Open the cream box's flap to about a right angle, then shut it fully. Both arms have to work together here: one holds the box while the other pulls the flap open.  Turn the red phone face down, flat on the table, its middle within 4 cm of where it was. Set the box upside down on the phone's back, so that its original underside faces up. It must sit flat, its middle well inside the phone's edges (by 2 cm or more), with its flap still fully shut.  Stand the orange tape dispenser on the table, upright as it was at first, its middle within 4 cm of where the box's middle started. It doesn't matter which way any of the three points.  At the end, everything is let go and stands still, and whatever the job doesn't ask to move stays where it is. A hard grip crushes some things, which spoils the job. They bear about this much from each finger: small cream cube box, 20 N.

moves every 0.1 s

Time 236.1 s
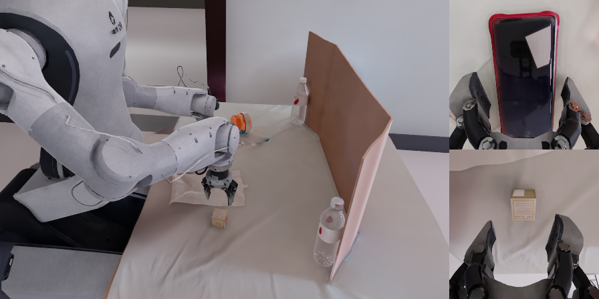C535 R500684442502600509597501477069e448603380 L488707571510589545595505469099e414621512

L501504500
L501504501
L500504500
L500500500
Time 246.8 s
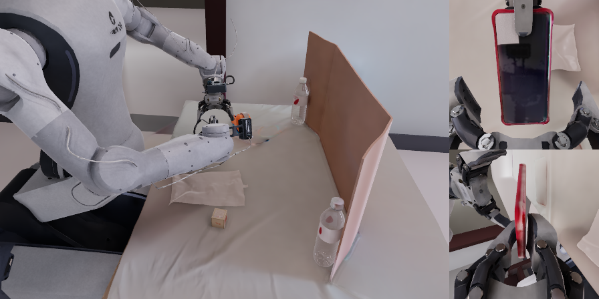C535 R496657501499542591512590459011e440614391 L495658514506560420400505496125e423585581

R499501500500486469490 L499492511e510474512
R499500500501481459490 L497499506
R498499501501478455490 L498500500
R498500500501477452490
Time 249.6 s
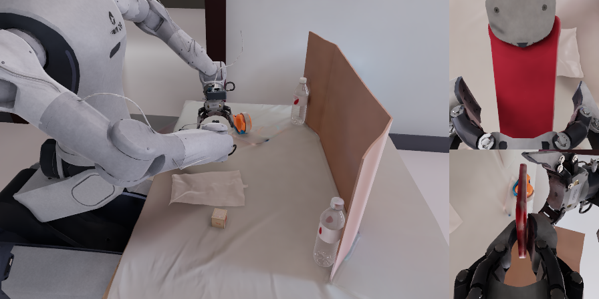C535 R496656501498542591499409542011e454597385 L495662507505560420400504497125e433578582

L501500503
L501500502
hold
hold
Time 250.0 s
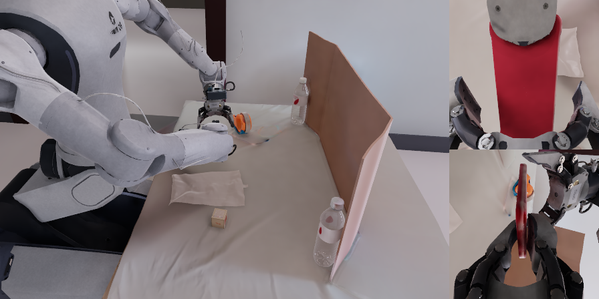C535 R496656501498542591499409542011e454597385 L495662508506560420400504496125e434577582

hold
hold
L500500500500500500460
L500500500500500500460
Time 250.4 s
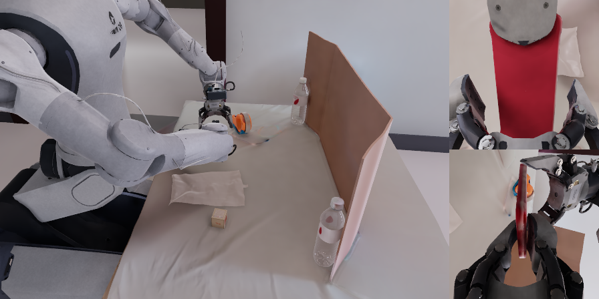C535 R496656501498542591499409542011e454597385 L495662508506560421400504496104e434577582

L500500500500500500460
L500500500500500500460
L501500500500500500460
L501500500500500500460
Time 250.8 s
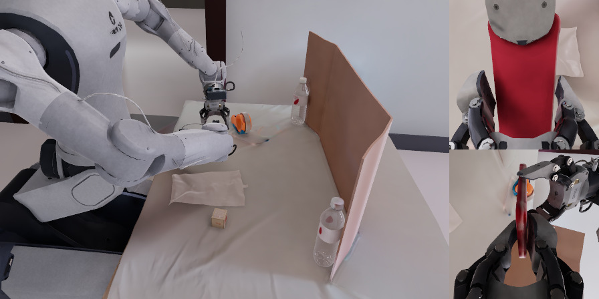C535 R496656501499542591499409542011e454597385 L495662508506560421400504496084e434577582

L501500500500500500460
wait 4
R499500500500499500540
R499500500500499500540
R502501500499501499540
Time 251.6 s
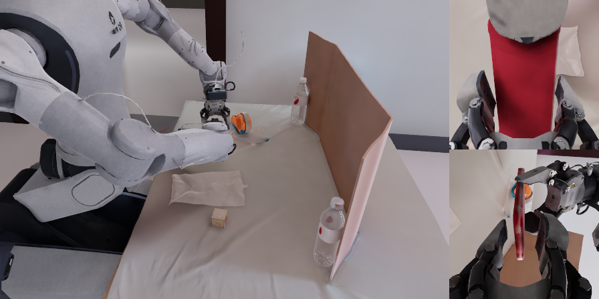C535 R495656501497542591499409542038e454597385 L495663508506561421400504496084e434577582

R503502498499501499537
R501501498500500500523
R501502498500500500511
R501502499
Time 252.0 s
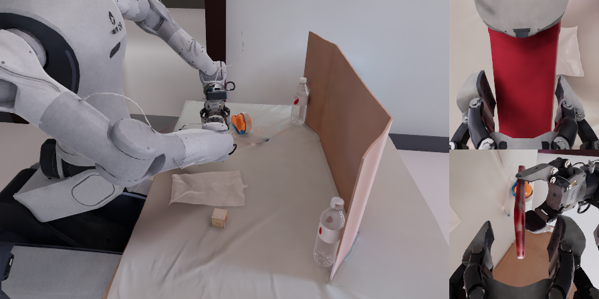C535 R495656501498542591499409542074e454597385 L495663508506561421400504496084e434577582

hold
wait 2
R500498494
R501495489
R502488477
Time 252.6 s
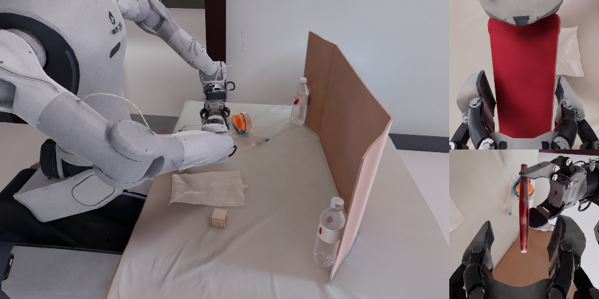C535 R495655497498542591499409542074e453596381 L495663508506561421400504496084e434577583

R501483468500500500500
R503488463497507504500 L500501504501496501490
R503493465494513508500 L499503507501491501490
R500499472494514510500 L497508516503481502490
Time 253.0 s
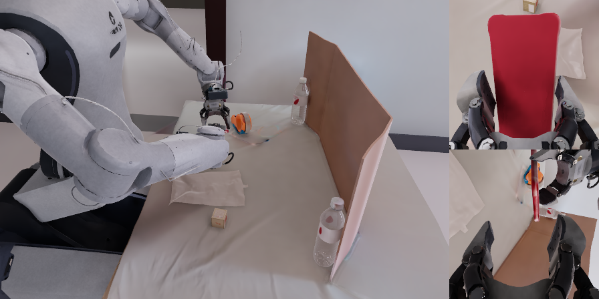C535 R496653484504548588509412547074e450593369 L496663509511561421401504490084e432576583

R501503479494515510500 L495513522504473504490e484478512
R500507483493516511500 L491515526505471505490
R499508485493516511500 L489516526505470506490
R500508486493515511500 L488516525504470506490
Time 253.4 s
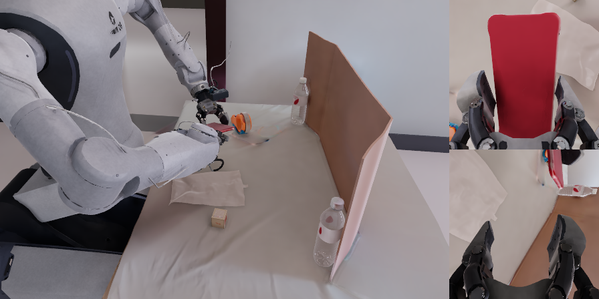C535 R497658474517560578538423551074e445594363 L497668520543567439418501443084e426568588

R500508486493515511500 L489516525504470505490
R501508486493516510500 L489516525504469505490
R501508486493516510500e489513499 L489515524504469505490
R500509486494516511500e490514501 L489515524503469506490
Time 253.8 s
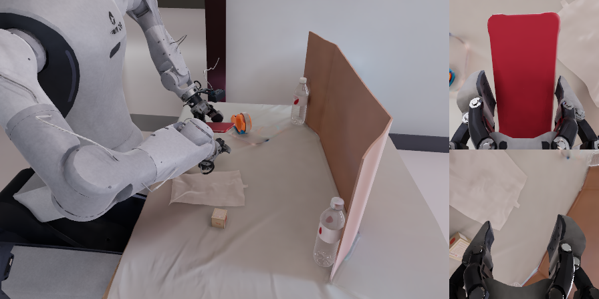C535 R498662467524572565561437547074e442597362 L495674531561573469453502412084e423567588

R501508487494516511500 L491515523502469506490
R501509486493516511500 L493514523501469505490
R502508488493516510500 L494513522501469505490
R501509487493516510500 L495513523500469505490e485526492
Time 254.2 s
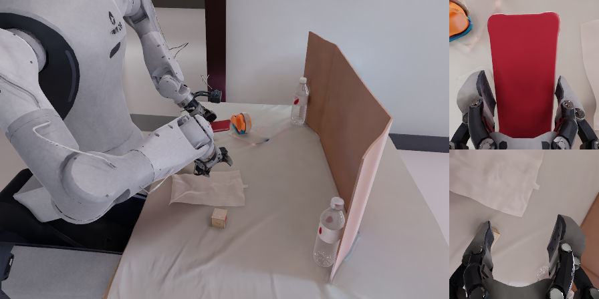C535 R498667461526581552579451537074e440601363 L493679541563578497493502400084e420573587

R501510487494515511500 L496512522498469504490e482529490
R502511486493516511500 L495513526498467505490
R503511486492516510500e507501510 L495513527498467505490
R502512487493516510500e507500511 L497512525497468504490
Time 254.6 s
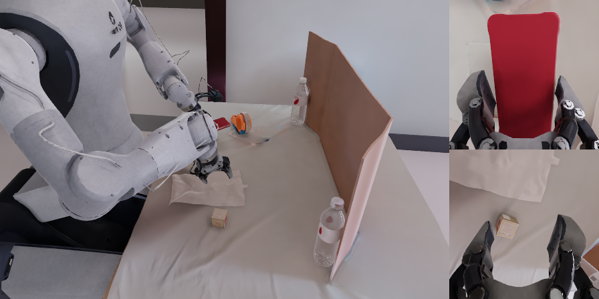C535 R498672454522590537593469521074e441603367 L491684550552582523539501408084e414585582

R504513484492516510500 L497513526498468504490
R503514485493516511500 L496513527498467504490
R503515486493517510500 L496513534500465506490e541496498
R503516485492517510500 L495518539500462507490e531506491
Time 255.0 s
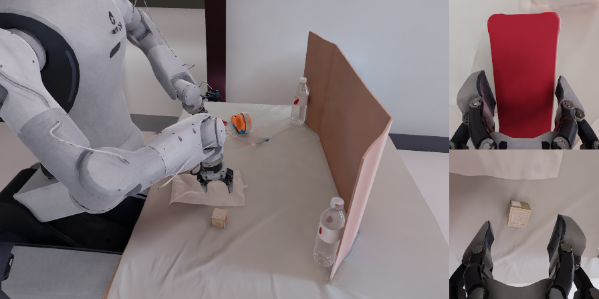C535 R499679446513597519599487497074e443604373 L489690559532587538577500436084e422589579

R502516486493516511500 L496522539500461506490e522515486
R503512489495513509500 L499529530500471504490
R503510490495511507500 L500534521500484502490
R502507494497507504500 L498527513500491501490
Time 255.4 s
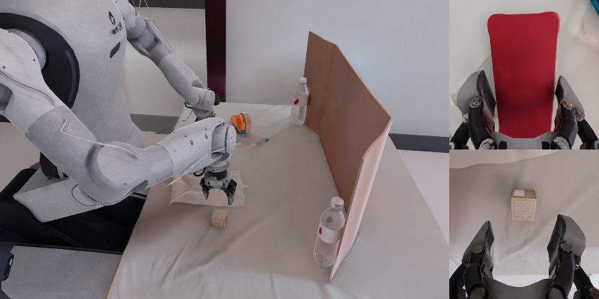C535 R499684441504599510598498481074e446605378 L488701569512589544594503467084e428595573

R501504498499504503500 L497517509500496501490
R500501500500503502500e506493501 L498508504e509497500
R501499502e506493500 L498503503e508495502
R503499500 L499500504
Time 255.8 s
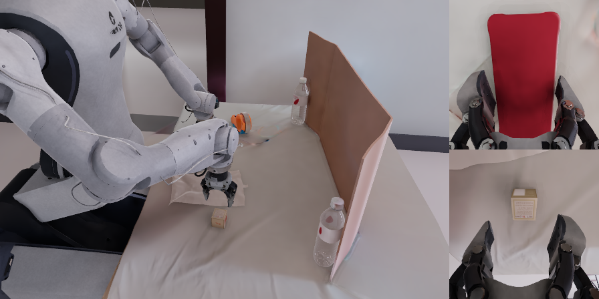C535 R499685441502600509597500477074e447604379 L488705570511589544595503469084e430596572

L499499504
L499500504
R501499501 L499500504
L499500502
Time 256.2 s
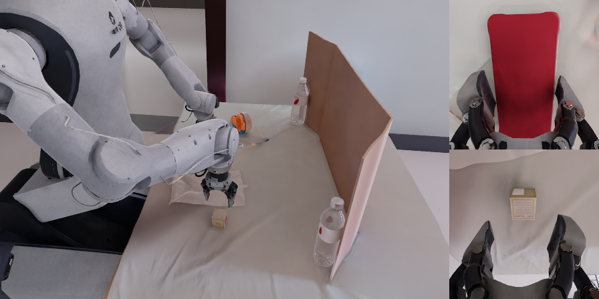C535 R499685441502600509597500477074e447603379 L488705571511589544595504469084e430596572

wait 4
L500501501
L500503501
L500504500
L500504498
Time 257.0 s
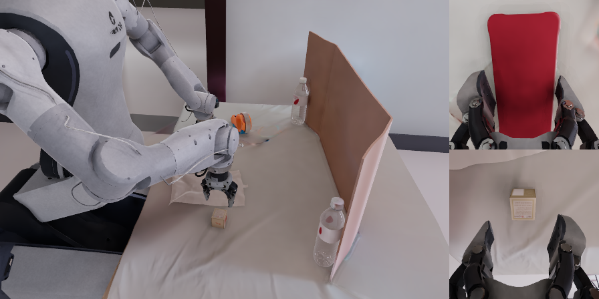C535 R499685441502600509597500477074e447603379 L488706572511589545595504469084e431596572

L500505497e511496499
L501505498e513495500
L502503502
L501503502
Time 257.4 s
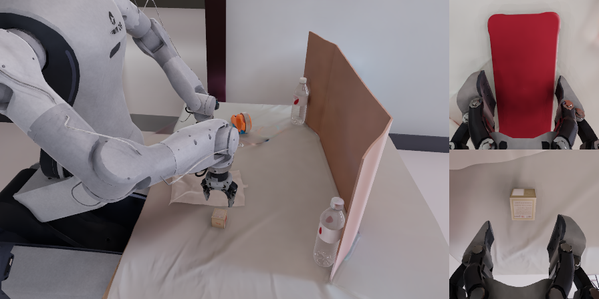C535 R499685441502600509597500477074e447603379 L488707571511589545595504469084e433595571

L500504499
L500500500
L500500500
hold
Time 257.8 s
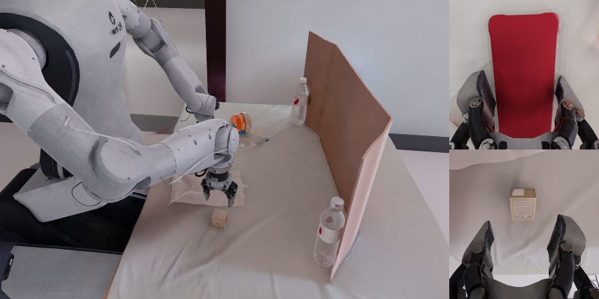C535 R499685441502600509597500477074e447603379 L488707572511589545595504469084e434595571

hold
hold
R499511499499499500488 L500500500500500500517
R499522499499499500488 L500500500500500500517
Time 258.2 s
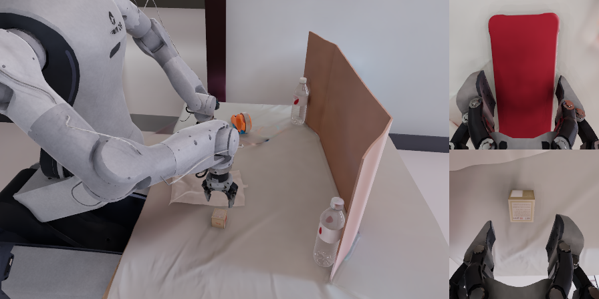C535 R500687441502600509598500478067e447604380 L488707572511589545595504469091e434594572

R497526498499500500492 L500500500500500500514
R497523497
R497519498 L500487500e505488508
R498515499 L500477500e504481513
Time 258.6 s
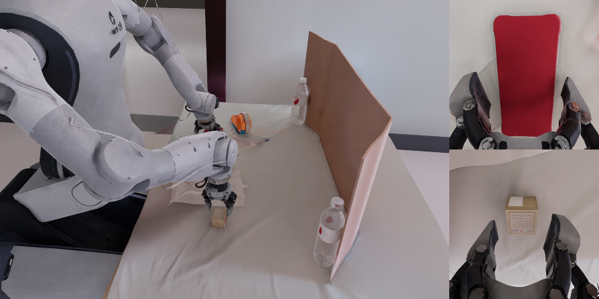C535 R499696440503600509598499478063e446606382 L488704572510589545595504469099e434592573

R498511499 L503475500
R499506499 L500487497
R499506499 L500489498
R499506500 L499488499
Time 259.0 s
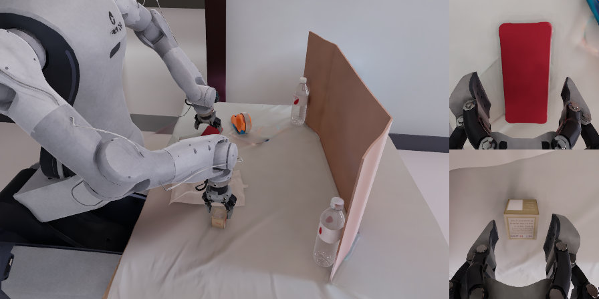C535 R499698440503600509597499478063e446606384 L488698572511589545595504469099e434587577

R498506500 L501487500e505488506
R499505500 L500490499e507488505
R499505500 L501492500
R499504499 L500494498
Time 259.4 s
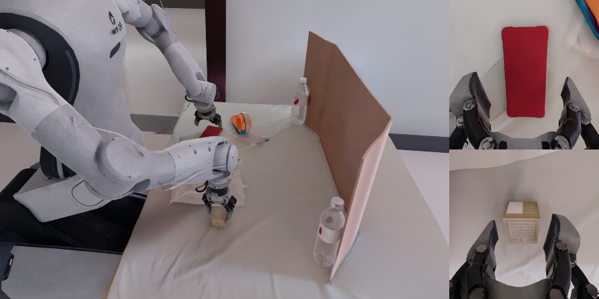C535 R499699440503600509597499478063e446607384 L488694572511589545595504469099e436583579

R499504499 L500494498
R499504499 L500494499
R498504500 L501493500e506491503
R498503500 L501494499e507491502
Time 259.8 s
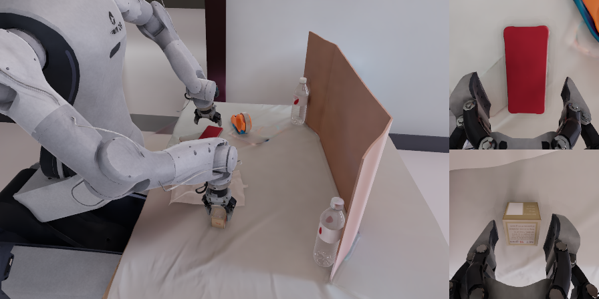C535 R499700440503600509598499478063e446607385 L488691572511589545595504469099e436581579

R499502500 L501497500
hold
hold
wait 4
R500500500500500500495
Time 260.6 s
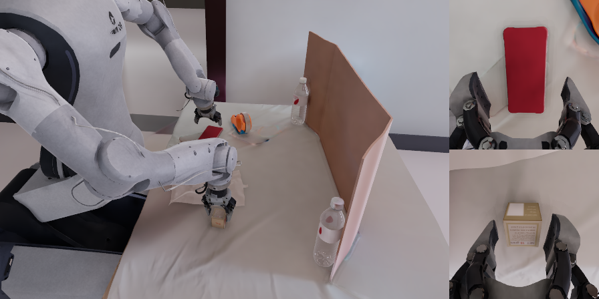C535 R499701440502600508598500478062e446607385 L488691572511589545595504469099e437580580

R500500500500500500495
R500500500500500500491
R500500500500500500491
R500500500500500500491
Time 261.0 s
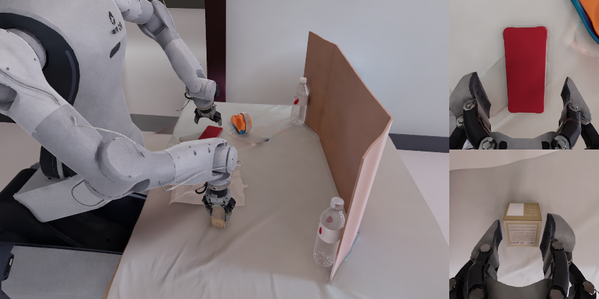C535 R499701440502600508598500478051e446607385 L488691572511589545595504469099e437580580

R500500500500500500491
R500500500500500500491
R500500500500500500491
R500500500500500500491
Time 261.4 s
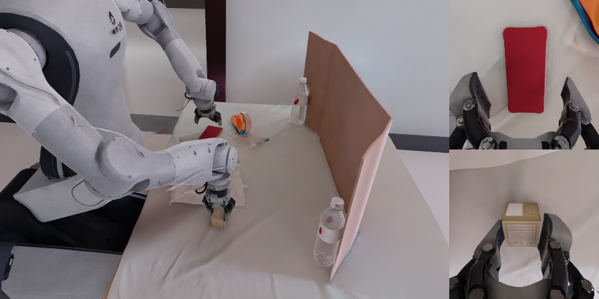C535 R499701440502600508598499478046e446607385 L488691572511589545595504469099e437580580

R500500500500500500495
R500500500500500500495
R500500500500500500495
R500500500500500500506
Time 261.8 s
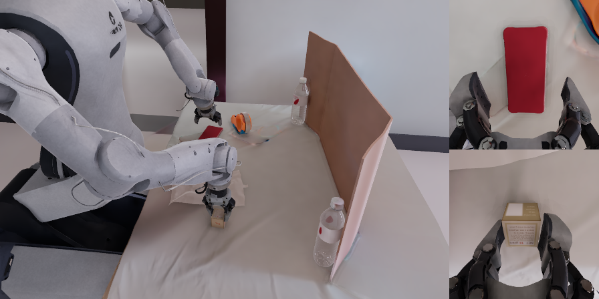C535 R499701440502600508598499478045e446607385 L488691572511589545595504469099e437580580

hold
hold
R500495501 L501497496502504498467
R500490502501500500500 L502494493503509497467
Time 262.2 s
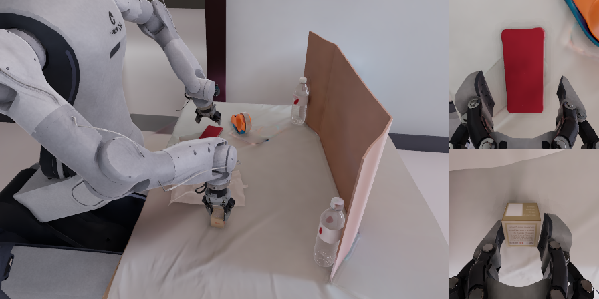C535 R498700441502600509598500478045e446607384 L489690571515588546594503465080e437580580

R501477504503499500500 L502490484504519495478
R503467505505499499500 L504485480505526493495
R504463512510499498500 L501484474506529492500
R503464516513499498500 L501483474507530492500
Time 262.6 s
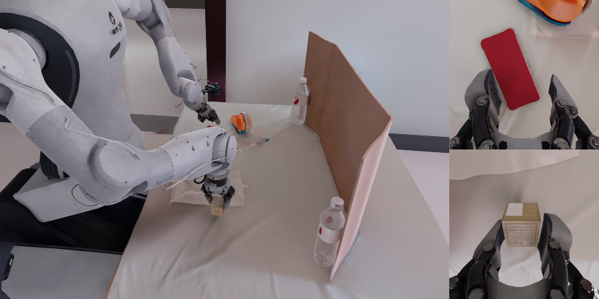C535 R498688444502598519598501480045e445605378 L493683563543580543574497432067e435576582

R502468519516498498500 L500483473507531492500
R502471521518498498500 L501483474506531492500
R502476520518498498500 L501483474506530492500
R501479521518498498500 L502483475506530491500
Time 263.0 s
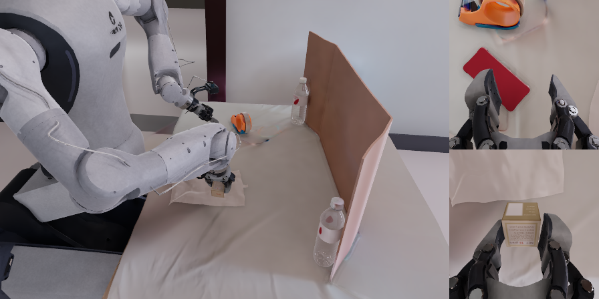C535 R499678453504590543599503484045e443604372 L495675551570568523535497406067e433572585

R500479520518498498500 L502483474504530491500
R500479520517498498500 L502483476503530491500
R501480519517498498500 L503482476501531490500
R501480520518498499500 L503482478499530490500
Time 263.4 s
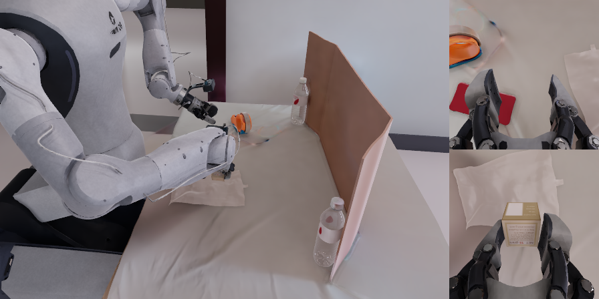C535 R499669463505575565599504489045e440606369 L496666539583555488488496401067e432565587

R501480519518498499500 L504482480497529490500
R501481518517498498500 L505482480496529490500
R501481518517498498500 L505483481496530490500
R501481518518499499500 L506482481495530490500
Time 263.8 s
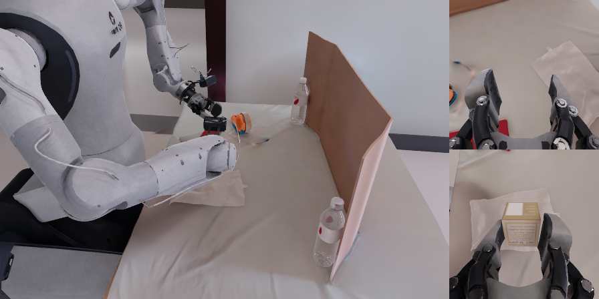C535 R499661471504556583600503493045e438608370 L497658528574540447444493417067e431561588

R501480520518499499500 L508482481495529489500
R501481520517498499500 L509481479495529489500
R501480520518498499500e505501510 L509481475494530489500
R502480519518498499500e507499510 L510481474493530490500
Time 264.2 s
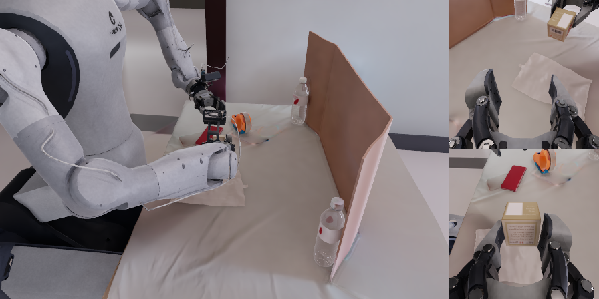C535 R499653479502534594600502497045e437610373 L497651519551526418416496446067e435564586

R501484518516498498500 L509485470491529492500e521527485
R501483519516498498500 L508486468491528494500e525531480
R500486516514498500500 L507490471492523496500
R501489513511499500500e510496512 L507492475493519497500
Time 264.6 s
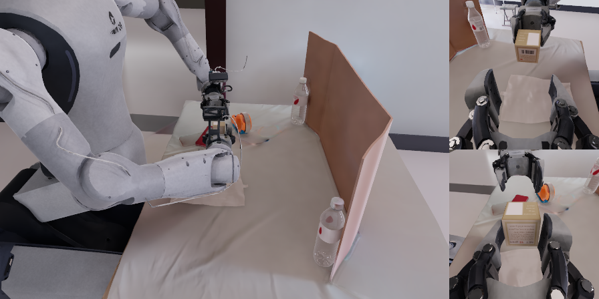C535 R499645487500509600600500500045e440611380 L498645505512510401401498488067e445575578

R501493508507499500500e511493506 L505495483495513498500
R500497505503499499500 L504498489498507498500
R501498502 L502501496500503499500
L500501498
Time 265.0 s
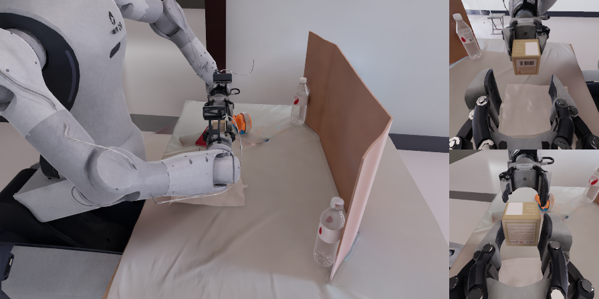C535 R499644489499504600600499501045e442610382 L499643501502506400400500498067e450578574

L500501499
hold
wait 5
L499501491500500500492
L499502485500500500492
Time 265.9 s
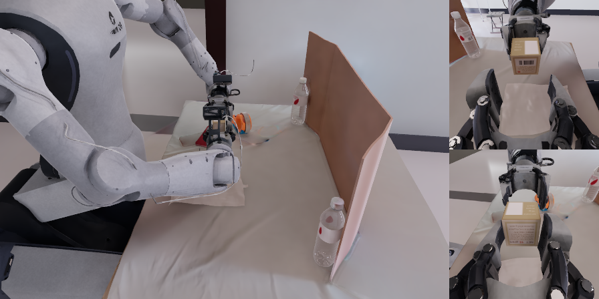C535 R499644489499504600600499501045e442610382 L499644500502507400400500498064e450578574

L499500482499501500495
L500499490
L500499492
L501499492
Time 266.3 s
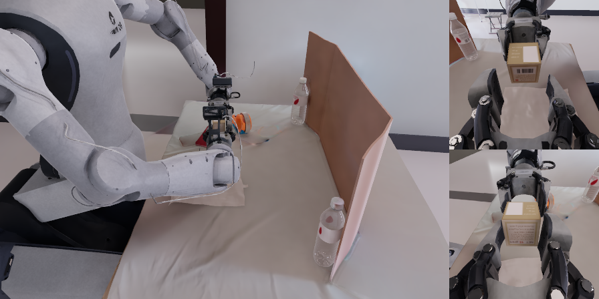C535 R499643489499504600600499501045e442610382 L498645495501507400400500499060e451579573

L500499491
L500499492
L500499493
L500499493
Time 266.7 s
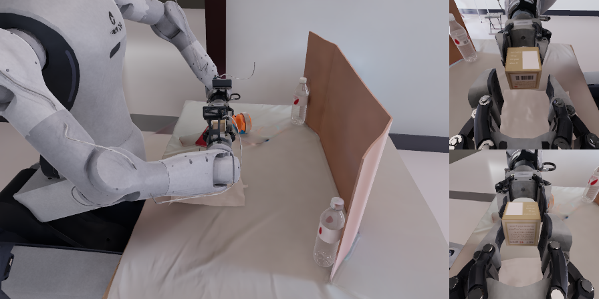C535 R499643489499504600600499501045e442610382 L498645492501507400400500499060e451580572

L500499494
L500499494
L500499496
L500499498e496504501
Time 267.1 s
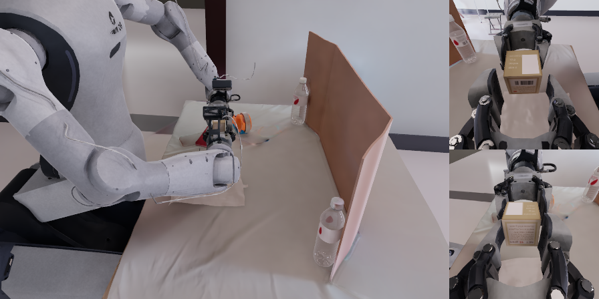C535 R499643489499504600600499501045e442610382 L498645490501507400400500499060e451580572

Le496504501
hold
hold
hold
L500500500500500500495
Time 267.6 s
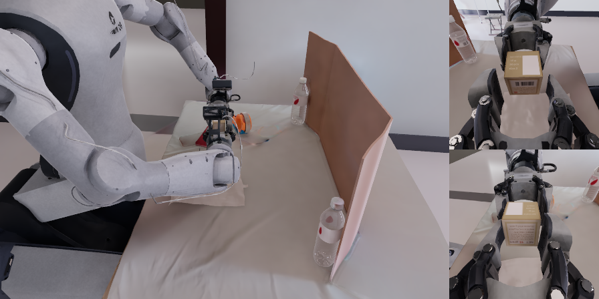C535 R499643489499504600600499501045e442610382 L498645490501506400400500499059e451581572

L500500500500500500495
L500500500500500500492
L500500500500500500492
L500500500500500500492
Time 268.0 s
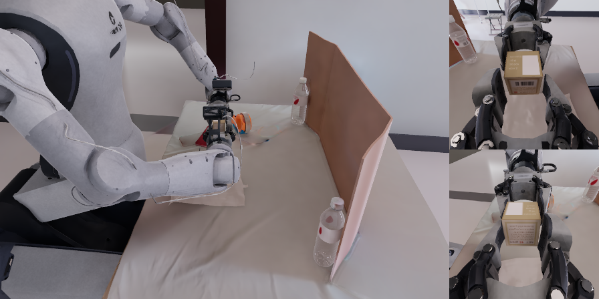C535 R499643489499504600600499501045e442610382 L498645490501506400400500499049e450581572

L500500500500500500492
L500500500500500500492
L500500500500500500492
L500500500500500500495
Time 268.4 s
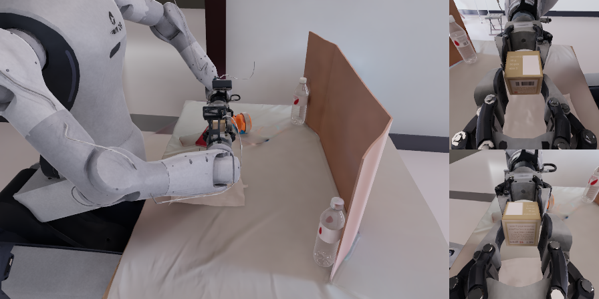C535 R499643489499504600600499501045e442610382 L498645490501506400400500499046e450581572

L500500500500500500495
L500500500500500500506
hold
hold
